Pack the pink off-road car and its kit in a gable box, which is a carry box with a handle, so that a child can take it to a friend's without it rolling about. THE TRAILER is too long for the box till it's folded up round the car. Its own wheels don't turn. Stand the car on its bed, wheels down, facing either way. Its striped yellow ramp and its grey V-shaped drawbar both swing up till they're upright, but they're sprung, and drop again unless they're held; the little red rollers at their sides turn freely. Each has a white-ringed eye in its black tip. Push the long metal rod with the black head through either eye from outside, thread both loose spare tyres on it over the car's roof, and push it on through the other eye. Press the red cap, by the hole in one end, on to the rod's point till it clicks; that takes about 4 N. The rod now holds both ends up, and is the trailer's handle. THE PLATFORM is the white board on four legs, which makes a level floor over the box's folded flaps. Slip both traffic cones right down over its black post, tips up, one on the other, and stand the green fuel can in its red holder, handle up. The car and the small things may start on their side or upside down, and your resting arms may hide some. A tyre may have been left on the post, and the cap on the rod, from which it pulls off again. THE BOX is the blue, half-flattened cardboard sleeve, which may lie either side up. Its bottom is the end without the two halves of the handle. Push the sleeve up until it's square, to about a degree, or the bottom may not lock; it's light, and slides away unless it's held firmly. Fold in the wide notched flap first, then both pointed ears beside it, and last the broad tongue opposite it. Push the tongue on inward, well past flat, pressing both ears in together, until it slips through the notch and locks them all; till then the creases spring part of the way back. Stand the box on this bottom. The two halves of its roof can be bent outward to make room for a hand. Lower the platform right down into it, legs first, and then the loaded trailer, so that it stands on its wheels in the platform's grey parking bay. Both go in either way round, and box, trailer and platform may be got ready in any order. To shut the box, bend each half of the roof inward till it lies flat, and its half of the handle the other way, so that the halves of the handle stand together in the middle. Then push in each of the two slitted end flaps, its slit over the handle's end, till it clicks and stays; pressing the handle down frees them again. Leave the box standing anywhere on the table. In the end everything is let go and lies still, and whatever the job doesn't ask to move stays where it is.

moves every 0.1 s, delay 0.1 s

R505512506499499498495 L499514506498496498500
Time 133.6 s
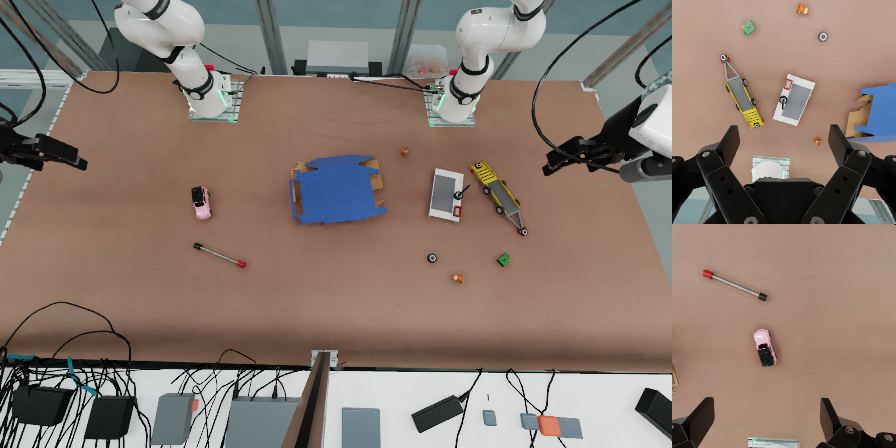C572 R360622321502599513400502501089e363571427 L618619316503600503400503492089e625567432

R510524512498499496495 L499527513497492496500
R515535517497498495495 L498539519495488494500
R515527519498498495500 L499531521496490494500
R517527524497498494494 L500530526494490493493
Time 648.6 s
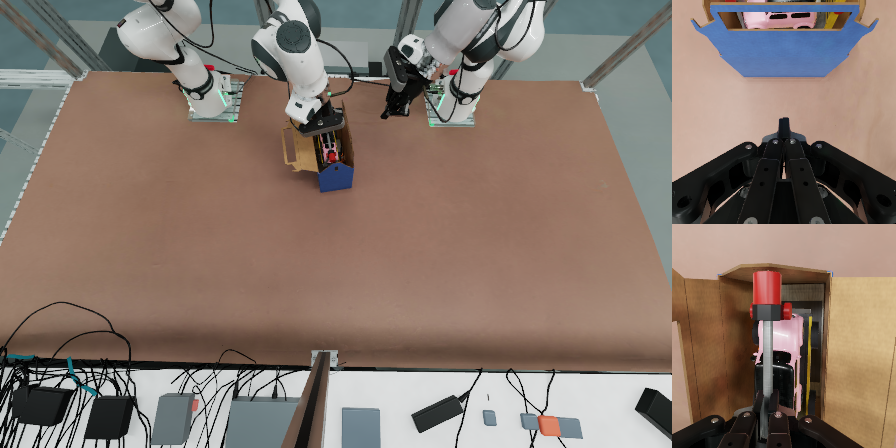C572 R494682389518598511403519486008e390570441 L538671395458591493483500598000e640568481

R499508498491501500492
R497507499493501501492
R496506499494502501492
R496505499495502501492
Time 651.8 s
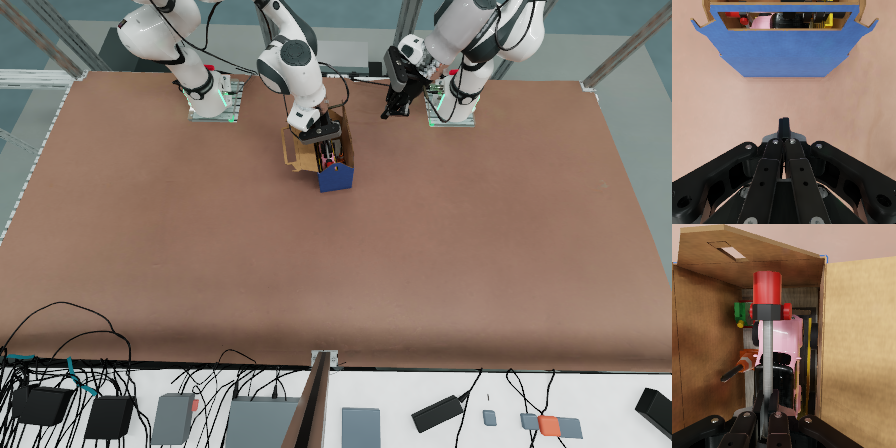C572 R492699390518598502403518485008e393572438 L538671395458591493483500598000e640568481

R504516497
R503516497
R503514498
R503511498
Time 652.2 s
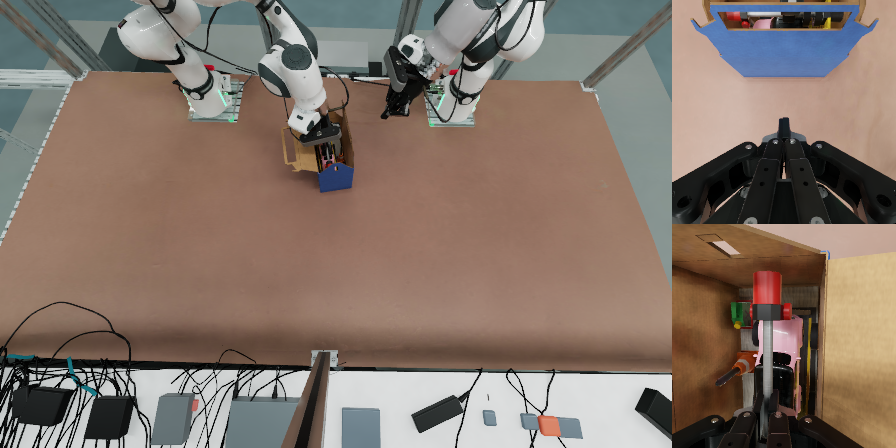C572 R492701390518598502403518485008e394573437 L538671395458591493483500598000e640568481

R503509497
R503507497
R503507497
R503506497
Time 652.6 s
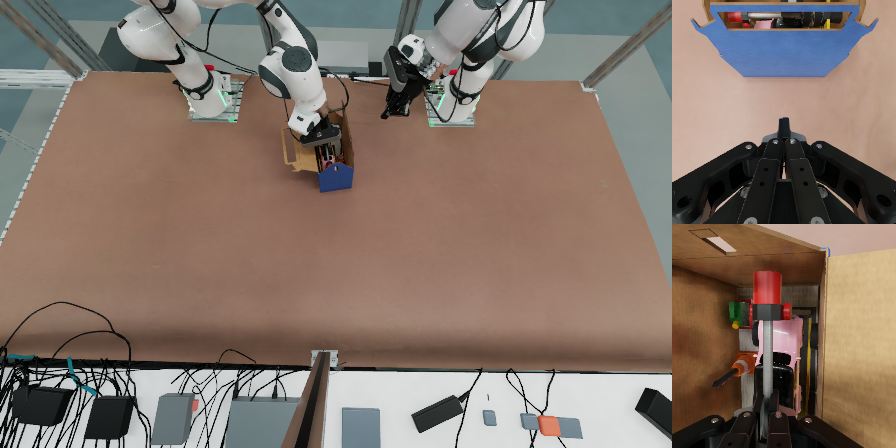C572 R492702390518598502403518485008e395573437 L538671395458591493483500598000e640568481

R503505497
R503503497
R503500497
R503500498
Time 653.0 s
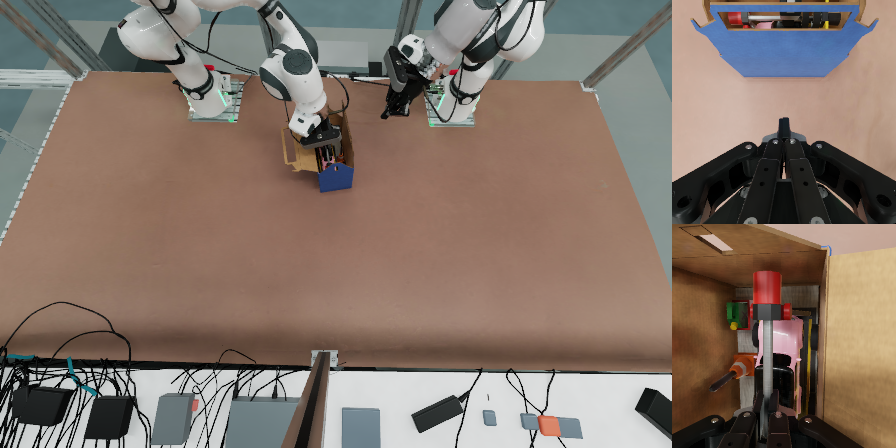C572 R493704390517598502403518486008e396574436 L538671395458591493483500598000e640568481

hold
hold
hold
hold
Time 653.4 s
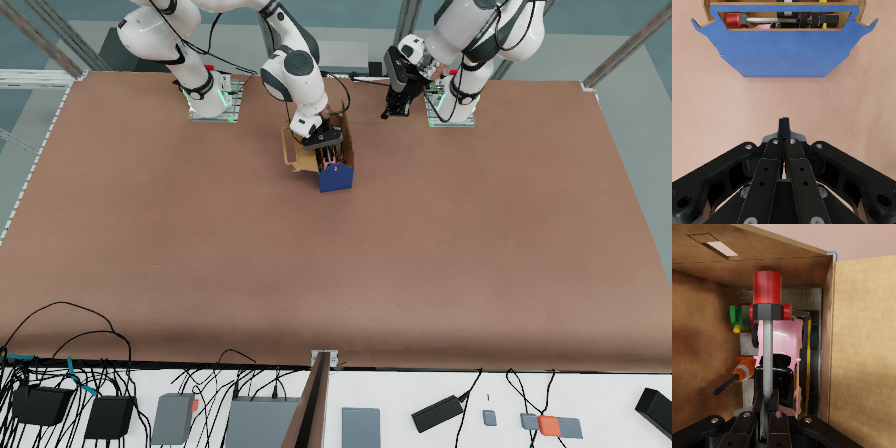C572 R493704389518598502403518486008e396574436 L538671395458591493483500598000e640568481

R498500501
R498500501
R498500501
R498500501
R498500501
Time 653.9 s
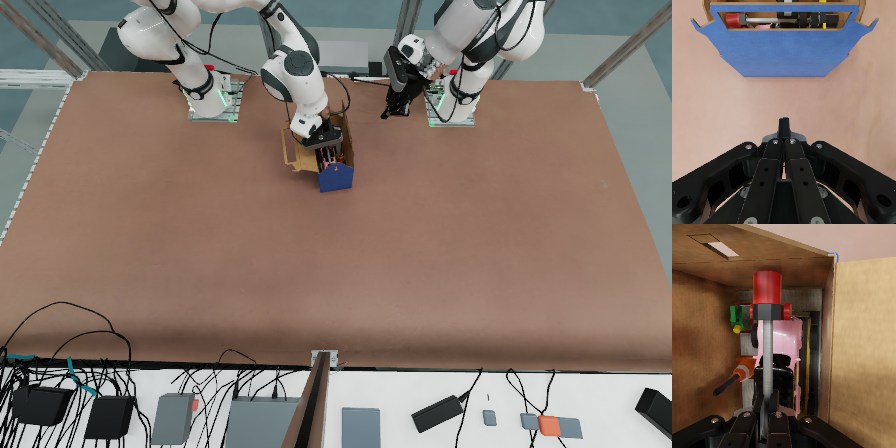C572 R493704389518598502403518485008e396574436 L538671395458591493483500598000e640568481

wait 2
R499500501500500500514 L487507498
R499500501500500500505 L475515496
R499500501500500500505 L471517495
R499500501500500500509 L461524492
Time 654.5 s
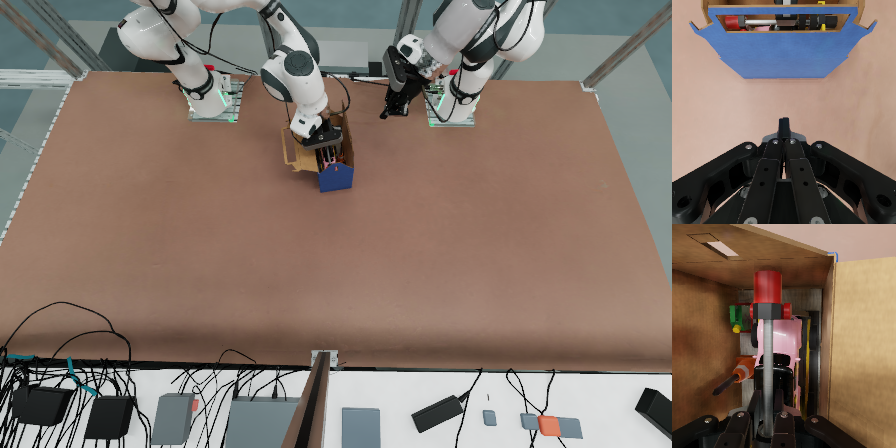C572 R493704389518598502403518485016e396574436 L537672395458590492483501599000e639567480

R499500501500500500510 L453527490
R499500501500500500512 L456524489
R497489501 L452526489
R495478501 L449528489
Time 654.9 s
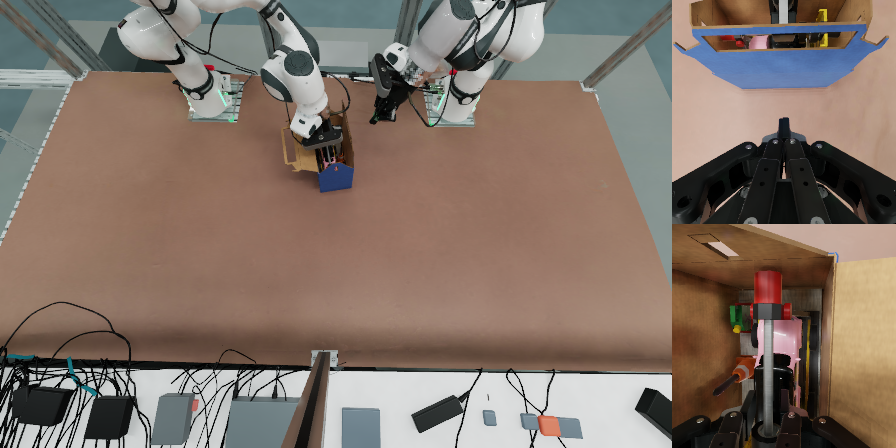C572 R493704389518598502403518485025e396574436 L529677394459591492485502599000e632565472

R494475501 L455524491502498501500
R492464500 L465518493502497501500
R489457500 L475512495502497501500
R489462500 L483506496502497501500
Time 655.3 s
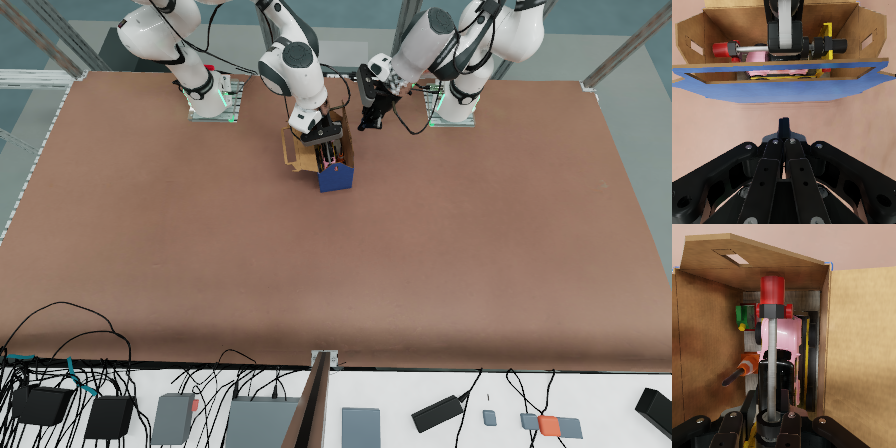C572 R493697389517599502403517484025e393572438 L520683392459591493485501599000e623563462

R486460500 L486503497501497501500
R483459500 L488502498501497501500
R482460500 L489503498501497501500
R472469498503501495529 L485504497
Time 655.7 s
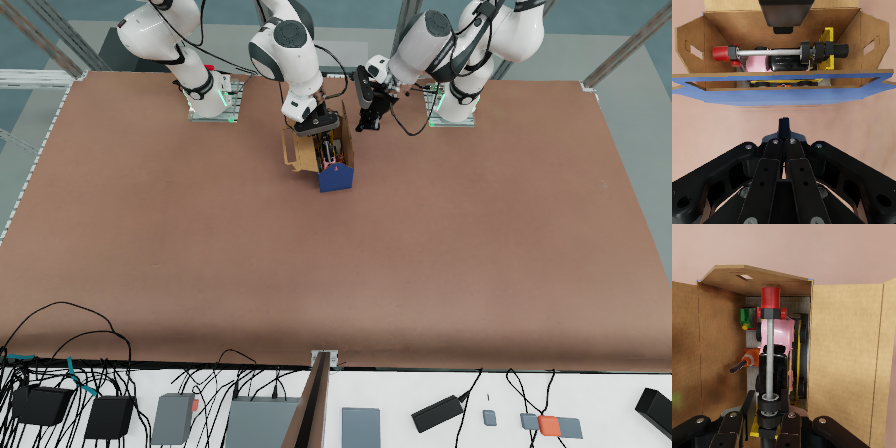C572 R489686388516599501403516484025e388569443 L519683392458591493484501599000e622563461

R463480497503501492529 L482504496
R457491496503501490529 L482504496
R451501496503501490540 L483504495
R450505496502501488530 L484503494
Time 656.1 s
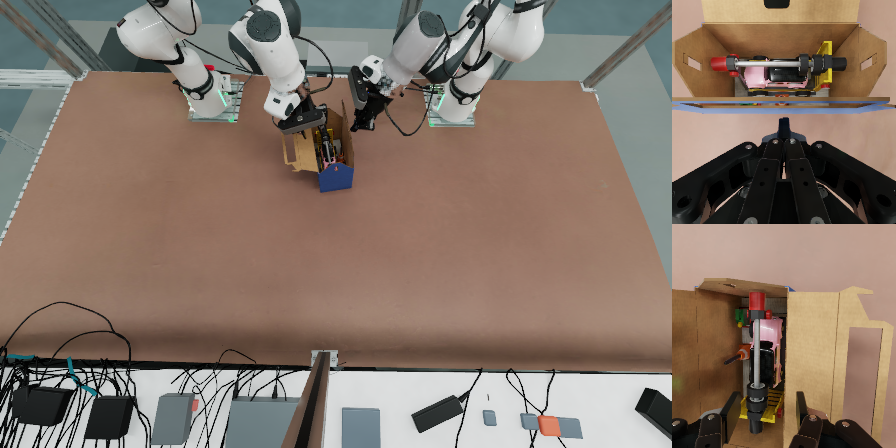C572 R480679385521598504404522483053e381566448 L514684392457590493483499598000e619564458

R453506495501502488527 L486503493
R461516496500502490522 L486504492
R469525498499503492509 L485505491
R481535500498503494508 L489505492
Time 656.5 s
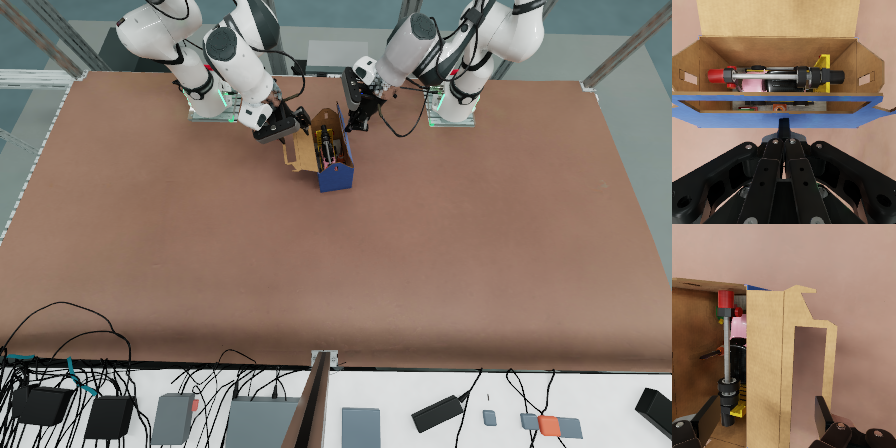C572 R468682383530595507406531483084e374564452 L509684392457590494482498598000e616564455

R490540501498503496500 L494504492
R496530500499503498500 L498503493
R501520499499502498500 L501502493
R504511498499502498500 L517496494
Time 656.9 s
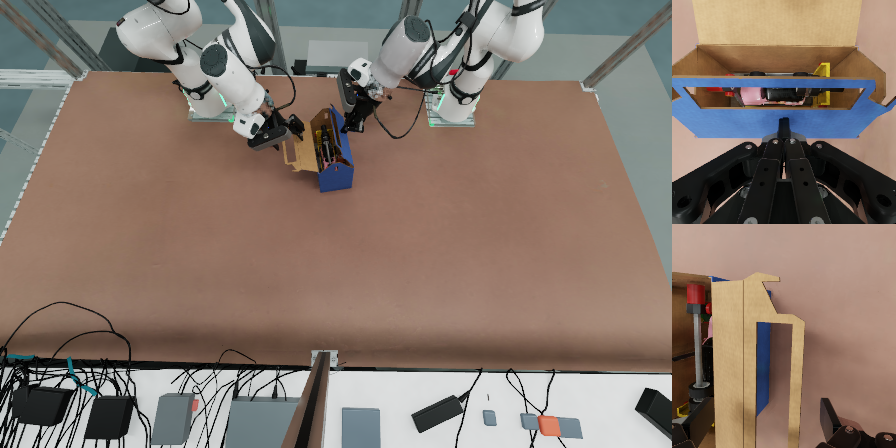C572 R463691384532594507407533483089e375564451 L506685391457590494482498598000e614564453

R505505498499502497500 L531491494
R505503499499503497500 L543487496499500498500
R514497500499503497500 L544486495504495496500
R521491503 L539486493508489496500
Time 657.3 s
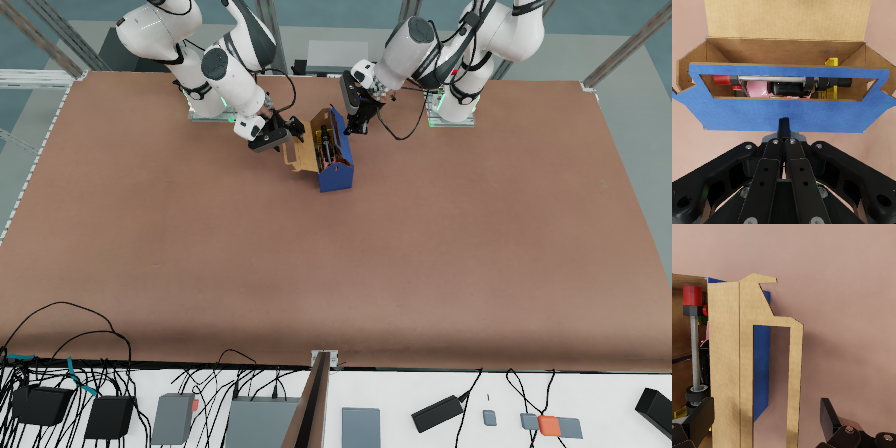C572 R464692383533594506407534484089e376565451 L510684389458590493480498598000e616564454

R523482505 L530487487511483495514
R524473504 L522491482513480494500
R523469503 L516493478514480493505
R521466504 L511494475514479493492
